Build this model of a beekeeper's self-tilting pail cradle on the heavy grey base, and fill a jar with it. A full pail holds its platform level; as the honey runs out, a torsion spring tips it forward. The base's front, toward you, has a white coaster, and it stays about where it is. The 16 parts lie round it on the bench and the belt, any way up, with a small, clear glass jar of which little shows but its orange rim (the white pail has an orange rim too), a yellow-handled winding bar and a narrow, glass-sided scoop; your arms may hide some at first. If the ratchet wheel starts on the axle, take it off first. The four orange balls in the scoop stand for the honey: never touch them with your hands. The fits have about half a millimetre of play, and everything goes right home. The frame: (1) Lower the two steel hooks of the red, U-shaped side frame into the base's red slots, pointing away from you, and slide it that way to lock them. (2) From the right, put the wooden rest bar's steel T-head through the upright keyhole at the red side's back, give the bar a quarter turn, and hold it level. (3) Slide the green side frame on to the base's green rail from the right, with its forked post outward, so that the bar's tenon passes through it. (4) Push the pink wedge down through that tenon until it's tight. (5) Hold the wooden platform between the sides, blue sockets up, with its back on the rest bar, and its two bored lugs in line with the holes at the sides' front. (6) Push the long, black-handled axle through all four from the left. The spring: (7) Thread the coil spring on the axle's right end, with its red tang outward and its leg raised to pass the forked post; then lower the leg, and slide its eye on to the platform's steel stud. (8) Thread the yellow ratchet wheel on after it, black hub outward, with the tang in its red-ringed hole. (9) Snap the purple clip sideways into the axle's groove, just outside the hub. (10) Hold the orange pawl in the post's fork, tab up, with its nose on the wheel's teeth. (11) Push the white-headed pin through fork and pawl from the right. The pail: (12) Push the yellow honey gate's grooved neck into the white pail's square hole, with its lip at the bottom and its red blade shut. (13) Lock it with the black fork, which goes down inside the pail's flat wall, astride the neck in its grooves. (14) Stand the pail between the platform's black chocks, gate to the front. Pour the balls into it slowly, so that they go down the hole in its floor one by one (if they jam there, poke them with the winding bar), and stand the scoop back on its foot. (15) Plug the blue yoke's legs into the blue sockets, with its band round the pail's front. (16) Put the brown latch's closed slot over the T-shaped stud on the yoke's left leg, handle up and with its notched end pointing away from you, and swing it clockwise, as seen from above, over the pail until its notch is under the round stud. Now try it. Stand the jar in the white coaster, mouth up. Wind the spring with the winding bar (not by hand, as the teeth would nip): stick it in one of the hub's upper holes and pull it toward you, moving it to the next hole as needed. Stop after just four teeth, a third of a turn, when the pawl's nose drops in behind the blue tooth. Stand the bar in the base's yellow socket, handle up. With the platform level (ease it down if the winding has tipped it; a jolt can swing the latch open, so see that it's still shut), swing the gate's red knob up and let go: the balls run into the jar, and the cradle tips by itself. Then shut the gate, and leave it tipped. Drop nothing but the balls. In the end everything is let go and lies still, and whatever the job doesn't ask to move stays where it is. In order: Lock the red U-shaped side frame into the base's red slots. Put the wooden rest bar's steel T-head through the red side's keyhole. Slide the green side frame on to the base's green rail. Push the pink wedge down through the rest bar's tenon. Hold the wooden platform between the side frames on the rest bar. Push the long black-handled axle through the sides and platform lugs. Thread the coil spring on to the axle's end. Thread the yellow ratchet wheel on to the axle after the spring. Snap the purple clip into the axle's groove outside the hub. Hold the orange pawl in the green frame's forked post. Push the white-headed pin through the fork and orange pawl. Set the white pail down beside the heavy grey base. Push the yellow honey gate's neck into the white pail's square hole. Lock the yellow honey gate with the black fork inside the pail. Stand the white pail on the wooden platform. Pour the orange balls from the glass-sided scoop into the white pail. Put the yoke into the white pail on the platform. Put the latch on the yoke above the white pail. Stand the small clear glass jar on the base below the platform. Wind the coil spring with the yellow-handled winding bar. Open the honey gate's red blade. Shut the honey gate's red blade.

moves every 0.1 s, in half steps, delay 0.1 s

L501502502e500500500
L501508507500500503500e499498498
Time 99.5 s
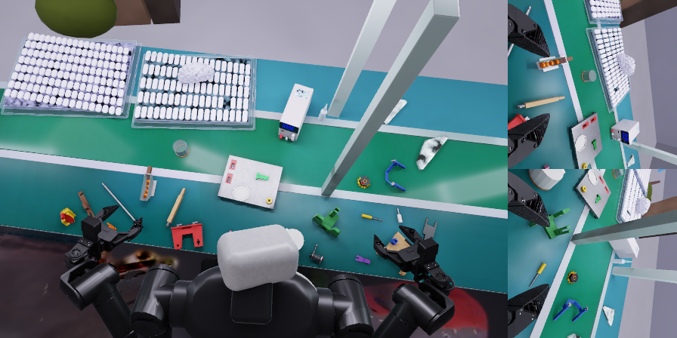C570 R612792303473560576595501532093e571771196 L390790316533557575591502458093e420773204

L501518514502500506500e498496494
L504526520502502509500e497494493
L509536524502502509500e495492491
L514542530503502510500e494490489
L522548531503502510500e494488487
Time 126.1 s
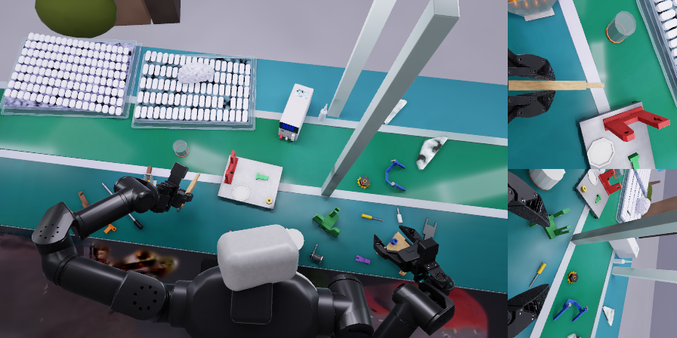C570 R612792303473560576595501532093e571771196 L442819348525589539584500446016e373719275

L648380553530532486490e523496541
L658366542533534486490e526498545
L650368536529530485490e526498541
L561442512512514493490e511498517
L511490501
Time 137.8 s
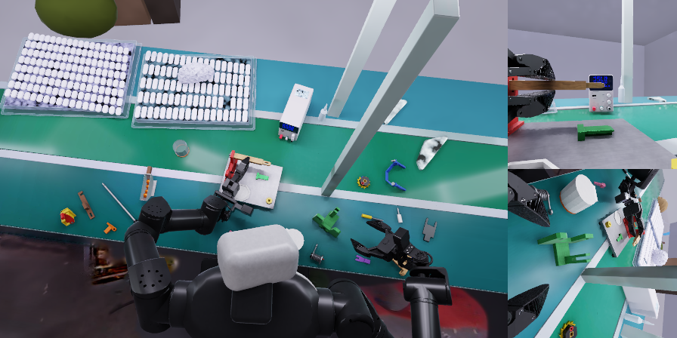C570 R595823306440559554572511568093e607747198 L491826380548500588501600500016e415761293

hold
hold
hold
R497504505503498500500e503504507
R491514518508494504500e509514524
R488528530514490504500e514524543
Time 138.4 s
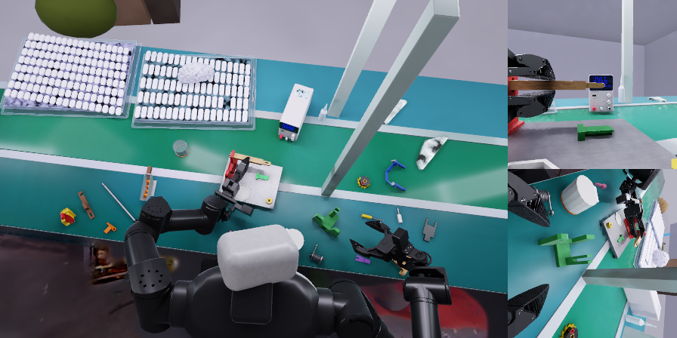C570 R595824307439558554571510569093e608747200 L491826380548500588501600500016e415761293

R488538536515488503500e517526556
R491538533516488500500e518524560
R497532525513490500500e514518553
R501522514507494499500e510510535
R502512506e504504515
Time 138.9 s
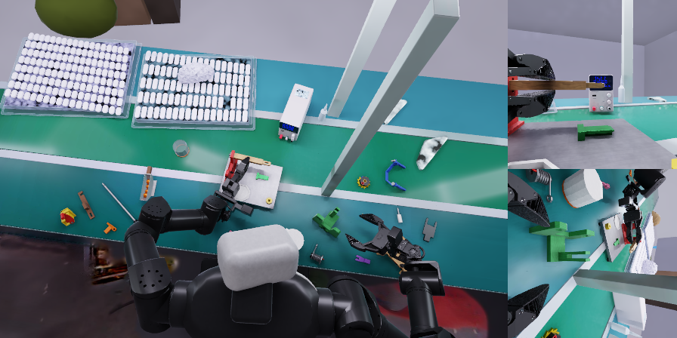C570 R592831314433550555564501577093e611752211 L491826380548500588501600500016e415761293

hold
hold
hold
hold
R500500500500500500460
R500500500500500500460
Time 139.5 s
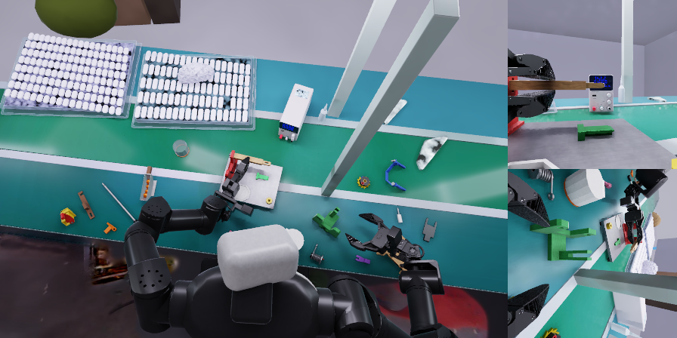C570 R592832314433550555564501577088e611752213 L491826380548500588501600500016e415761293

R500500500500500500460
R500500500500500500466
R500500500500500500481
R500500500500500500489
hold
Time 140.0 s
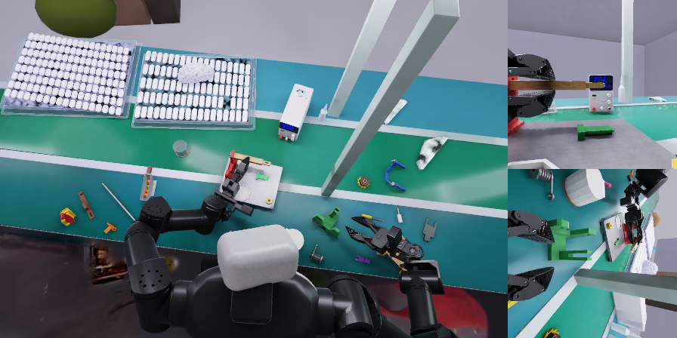C570 R592832314433550555564501577039e611752213 L491826380548500588501600500016e415761293

hold
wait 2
R492506506
R484512513
R480514516
R484512513
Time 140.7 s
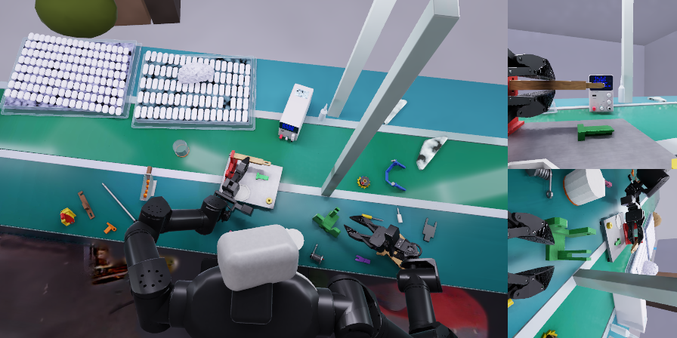C570 R591833316433550555564500577036e611754214 L491826380548500588501600500016e415761293

R484510513
R483514514
R479514515
R484512513
R484512513500500500500
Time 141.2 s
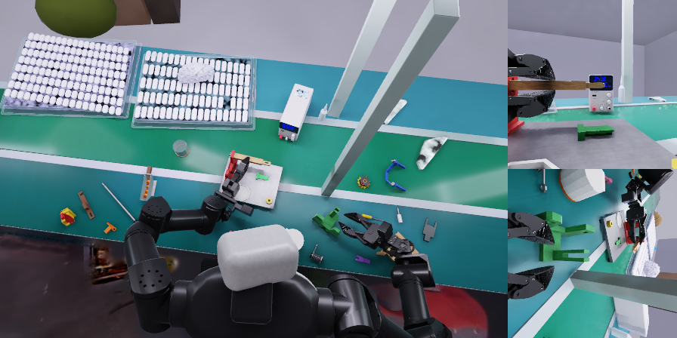C570 R586836319433550555564500577036e610756216 L491826380548500588501600500016e415761293

R483514514
R480514516
R484510513
R484512513
R483514514
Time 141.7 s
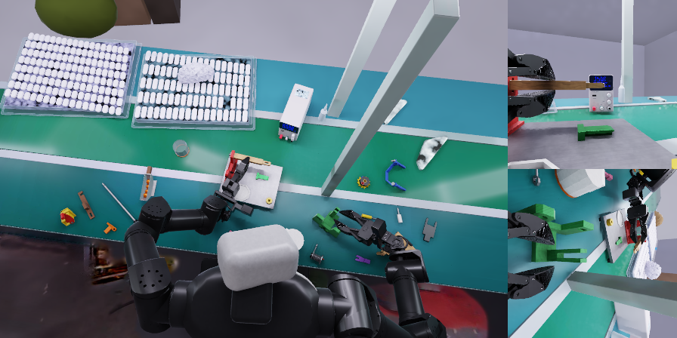C570 R582839323433550555563500577036e608759218 L491826380548500588501600500016e415761293

R480516516
R484512513
R488510510
R489508509
R494506505499500498464
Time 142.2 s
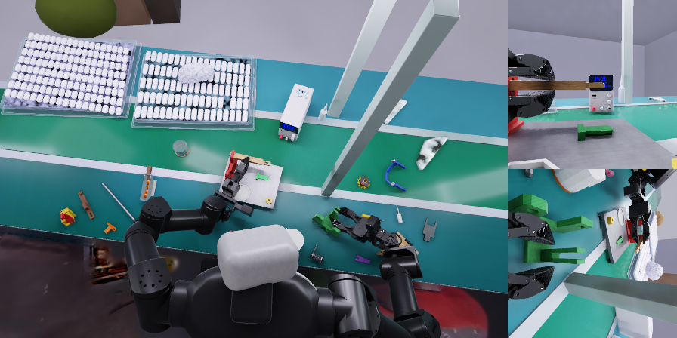C570 R578842326433550555563500577036e606762221 L491826380548500588501600500016e415761293

R498502501499500498464
R498498501500500500474
R498498501500500500479
R498498501500500500479
R498498501500500500479
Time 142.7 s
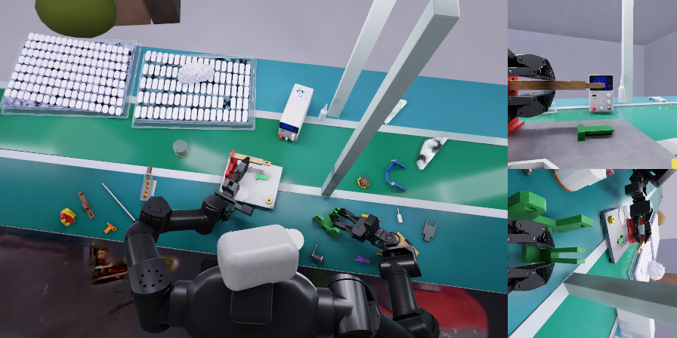C570 R578842326434551555564500577022e606762221 L491826380548500588501600500016e415761293

R500486500
R500474500
R501466502
R500466503
R498466501
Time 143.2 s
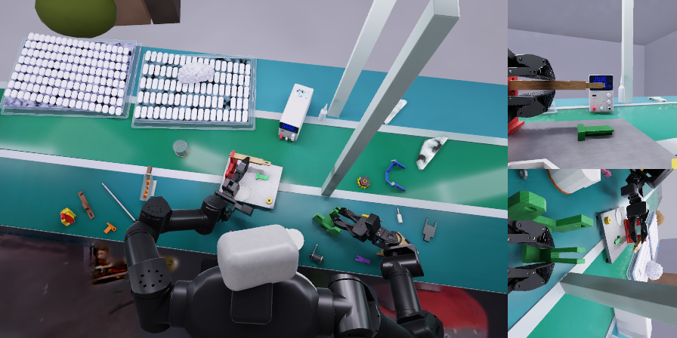C570 R578837326434551554564501577022e608759219 L491826380548500588501600500016e415761293

R501466502
R500470500
R501482502
R500492500
hold
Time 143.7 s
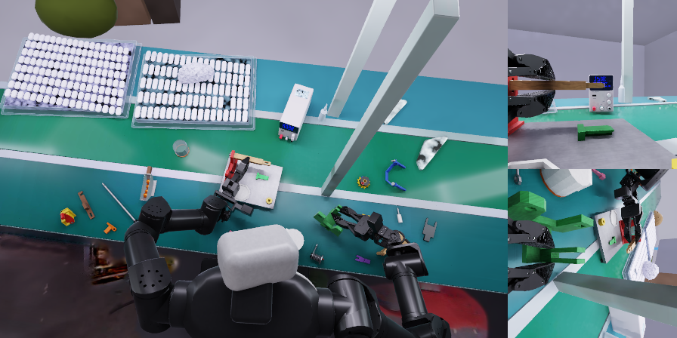C570 R578832326434551554563500577022e610756217 L491826380548500588501600500016e415761293

hold
R500496503
R500496503
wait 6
R495500504503500500490e497504500
R482502509504504502490e493508498
R463504517505510503490e487512493
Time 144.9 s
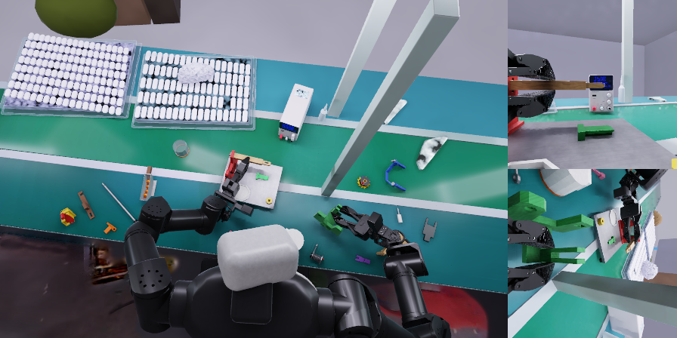C570 R578832327434551556564499577022e610756217 L491826380548500588501600500016e415761293

R440504521506514508490e481516489
R425500525509518511490e476520486
R416496527509522511490e472522484
R410486529510526512490e468524482
R408478526511528514490e465524482
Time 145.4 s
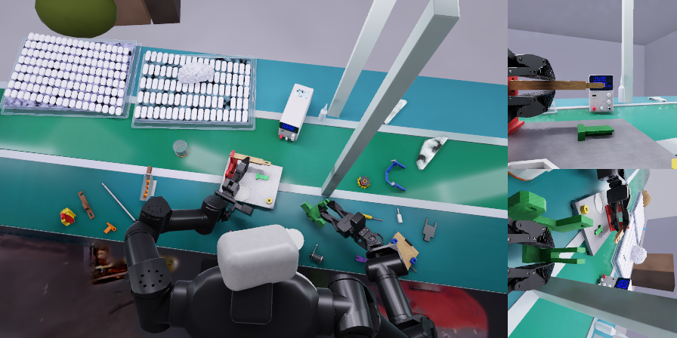C570 R564831335443542571577498564022e605761214 L491826380548500588501600500016e415761293

R410474519510528515490e463524483
R414468515508528517490e463524483
R423464513505528516490e465522485
R432462508504526515490e466520486
R444460504504524515490e470516488
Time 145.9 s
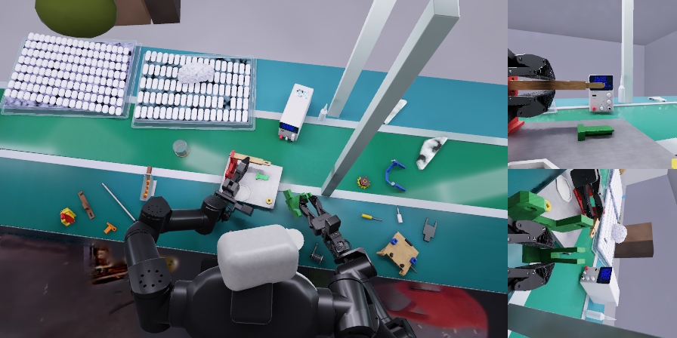C570 R546823341461530587591503540022e597766210 L491826380548500588501600500016e415761293

R454466501503520513490e474514490
R466476499502516509490e478510492
R477486498501508507490e486506496
R487494497e493502498
R494498499
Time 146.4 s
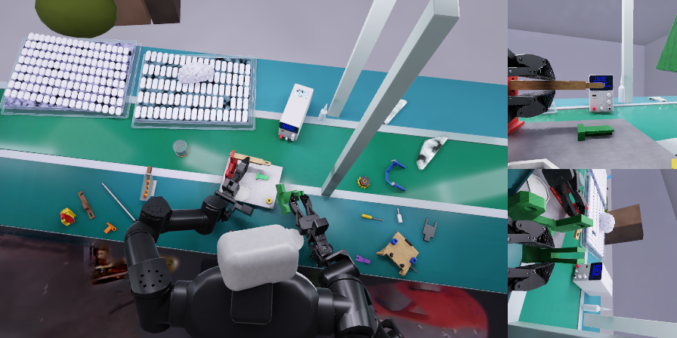C570 R538817341471526592596510527022e592769209 L491826380548500588501600500016e415761293

R497498500
R497498500
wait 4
R501502504500504500490e495504504
R505516519496512501490e487514513
R509534536490522500490e478528530
R509550549486530499490e468538546
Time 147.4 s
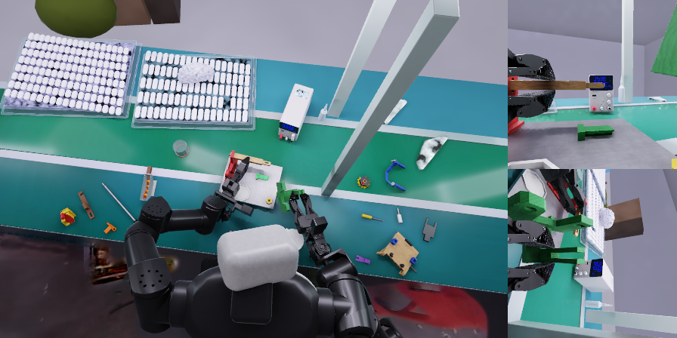C570 R540821345480529594598511518022e589772212 L491826380548500588501600500016e415761293

R501554556483532498490e461542560
R491554556482532499490e455542572
R482544554482530497490e455538581
R472536548482526491490e454532583
R464522542486520489490e455526581
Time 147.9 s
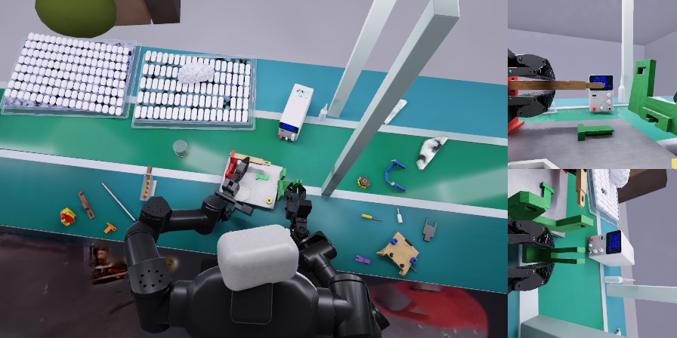C570 R540834357509544589599508486022e579780227 L491826380548500588501600500016e415761293

R465512533488516489490e463518571
R470504524490512490490e471510557
R480500516494506492490e482506535
R491498508e493502516
hold
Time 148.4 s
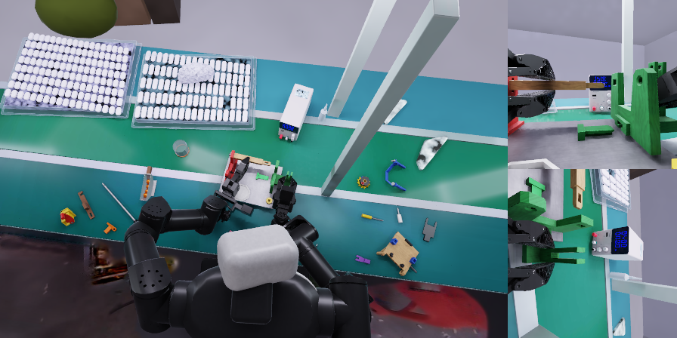C570 R534835362520549585597500477022e572783240 L491826380548500588501600500016e415761293

R502504499
R502504499
R502504499
hold
hold
hold
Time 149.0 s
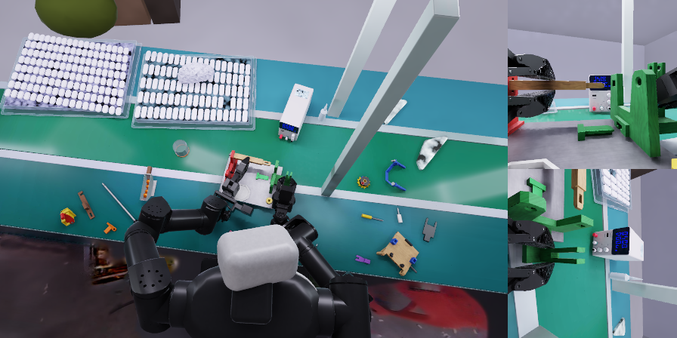C570 R534835362520550584597499477022e572783240 L491826380548500588501600500016e415761293

hold
R500504500498500501490
R497506500
R497506500
R494502502
R491502502e507498512
R488500502e509498514
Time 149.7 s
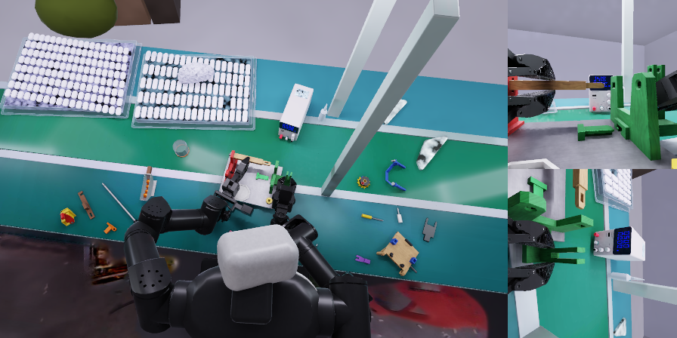C570 R534836362520550584597499477022e572783240 L491826380548500588501600500016e415761293

R493500501
R496500501
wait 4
R496500501
R491500502
R488500502
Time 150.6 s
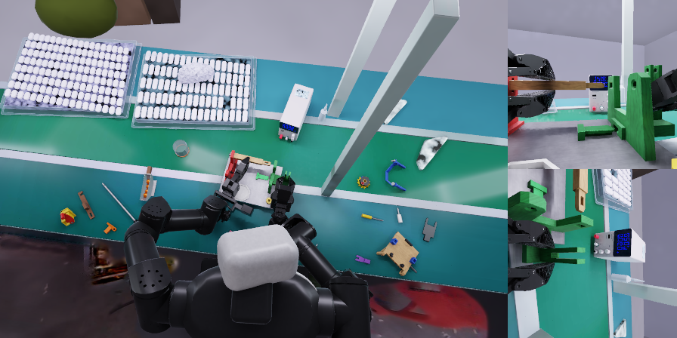C570 R532836363520550584597499477022e573783242 L491826380548500588501600500016e415761293

R487500500
R490500500
R491500502e507498512
R491500502e510496515
R494498502
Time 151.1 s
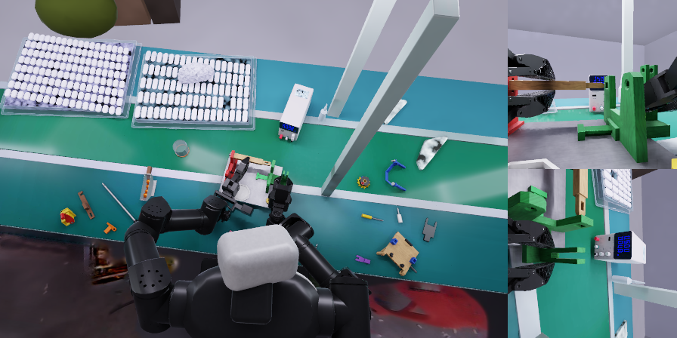C570 R530836363520551584597500477022e572783244 L491826380548500588501600500016e415761293

R493500501
R493500501
R491500502
R490500500
R490500500e504498512
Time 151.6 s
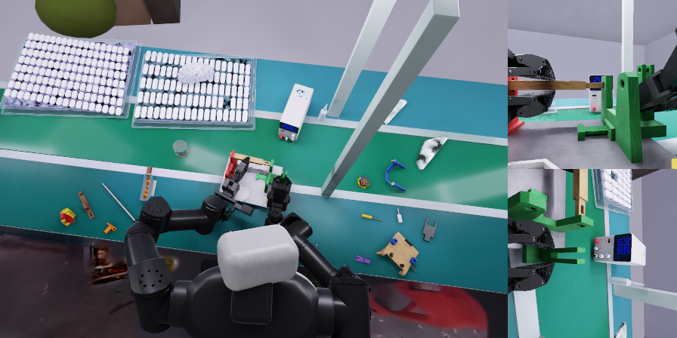C570 R529836363520550584597500477022e572783246 L491826380548500588501600500016e415761293

R491500502e507496512
R490500503
R491498502
R493500501
R493500501
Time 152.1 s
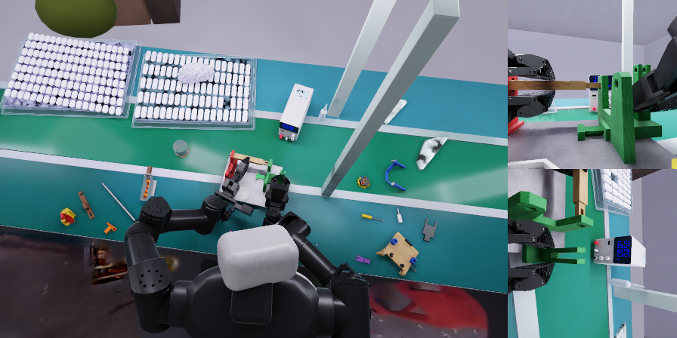C570 R527836364520550584597499477022e572783248 L491826380548500588501600500016e415761293

R496498501
R497500500
hold
R493500501
R488498502
R486500501
R487500503
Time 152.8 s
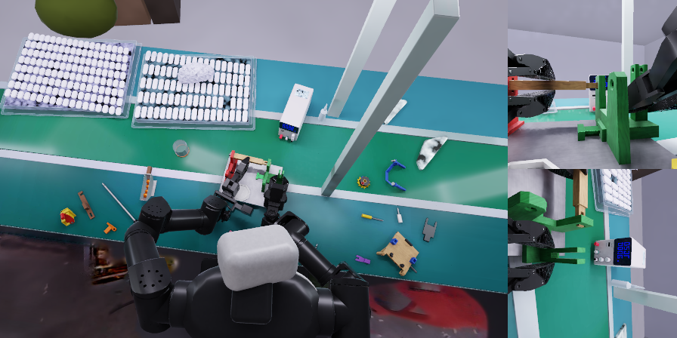C570 R525836364520550584597500477022e571783248 L491826380548500588501600500016e415761293

R488500502e503498513
R488498502e506496513
R490498503
R491500502
R490500500
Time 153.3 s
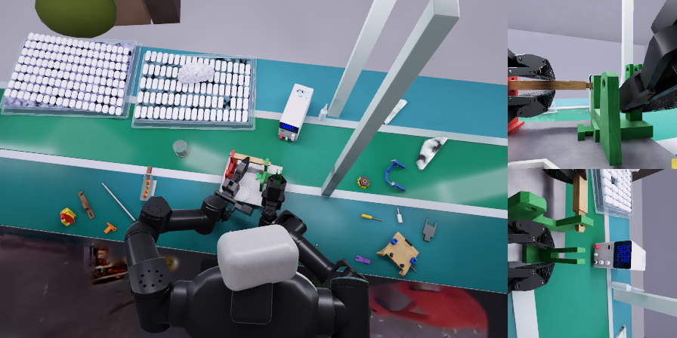C570 R523836365520550584597499477022e570783251 L491826380548500588501600500016e415761293

R488500502
R488500502
R491500502e506496513
R493500501e508496517
R491498502
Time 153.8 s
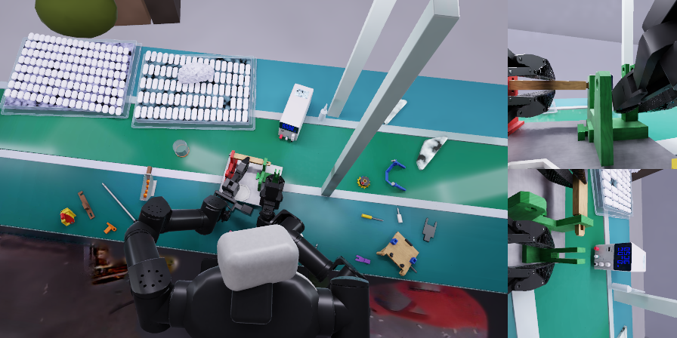C570 R521836365520550584597500477022e569783252 L491826380548500588501600500016e415761293

R490498500
R490500500
R490500500
R493500501
R493500501e505498506
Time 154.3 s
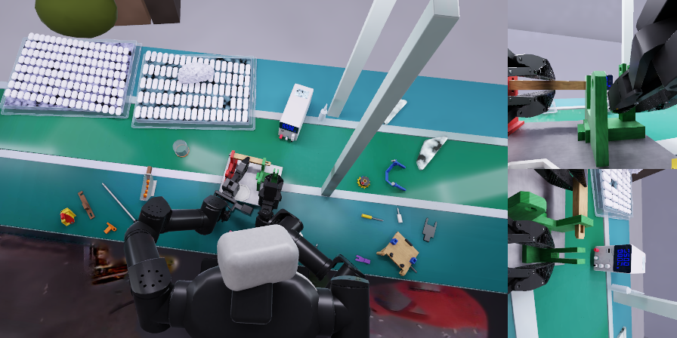C570 R520836365521550584597499476022e569782254 L491826380548500588501600500016e415761293

R494500499e505498506
R493500501
R493500501
R494500499
R494500499
R494500499
R494500499
R494500499
R494500499
R494500499
R494500499
R494500499500498503514 L500500500500500500514
R494500499500498503509 L500500500500500500509
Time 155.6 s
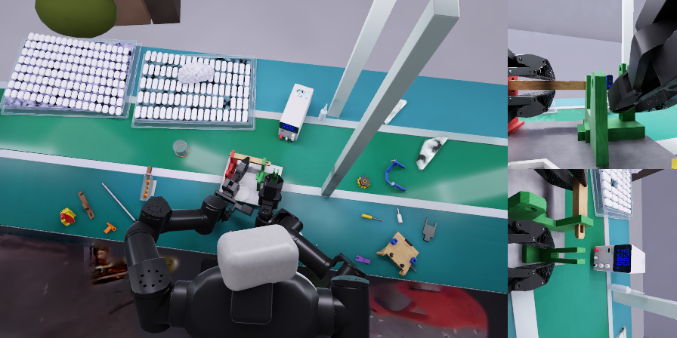C570 R520836365521550584597499476022e570782254 L491826380548500588501600500016e415761293

R494500499498498501508 L500500500500500500508
hold
hold
hold
hold
